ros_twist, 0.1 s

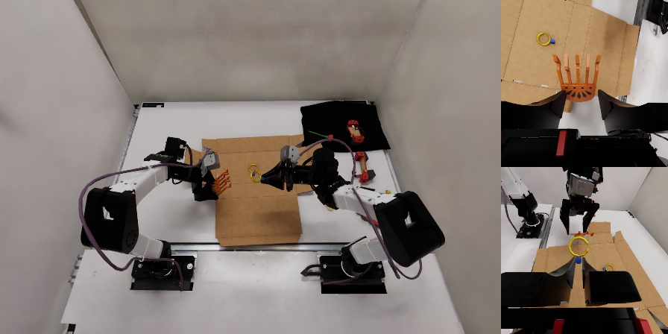R 238 -28 188, 12 99 -8, 99 -11 7, 10. L 253 146 106, 11 -80 -59, -96 -23 13, 69. Camera -209 2 946, 54 2 -84, 1 -100 -2

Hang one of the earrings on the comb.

right_twist: {linear: {x: -0.011, y: 0.024, z: -0.002}, angular: {x: -0.02, y: 0.07, z: 0.01}}
right_gripper: {position: 0.000}
left_twist: {linear: {x: 0.005, y: -0.087, z: 0.003}, angular: {x: -0.23, y: -0.12, z: -0.43}}
left_gripper: {position: 0.028}
